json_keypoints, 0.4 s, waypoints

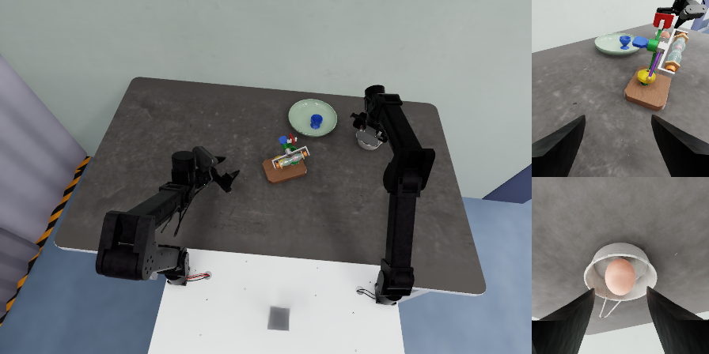R 556 -304 68, 32 -22 -92, 55 84 -1, 57. L 328 194 115, 68 -59 -43, -65 -76 0, 69. Camera -181 40 911, 52 3 -86, 9 -100 1
{"right": {"points": [517.4, -276.6, 178.5, 535.1, -335.7, 68.6, 577.4, -271.4, 67.8]}, "left": {"points": [246.3, 265.3, 166.4, 299.3, 160.5, 115.2, 357.6, 228.2, 114.9]}}

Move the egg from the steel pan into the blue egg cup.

{"right": {"points": [528.5, -285.8, 140.9, 547.6, -342.2, 30.7, 587.9, -282.1, 30.6]}, "left": {"points": [246.3, 265.1, 166.3, 299.2, 160.2, 115.2, 357.6, 228.1, 114.8]}}
